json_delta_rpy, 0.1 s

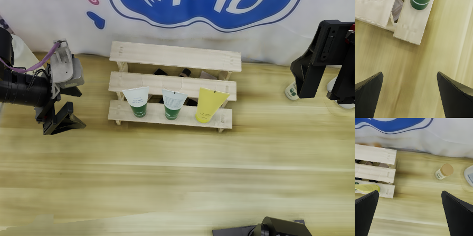R 272 -275 309, 83 -2 -55, -2 -100 0, 87. L 316 142 87, 4 -77 -64, -98 -14 11, 76. Camera 89 -10 658, 31 -10 -95, -10 -99 7

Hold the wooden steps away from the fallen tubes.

{"left": {"position": {"x": 1.1, "y": -2.3, "z": -3.5}, "rotation": {"roll": 0.0, "pitch": -0.2, "yaw": -1.8}, "grip": 0.87}}
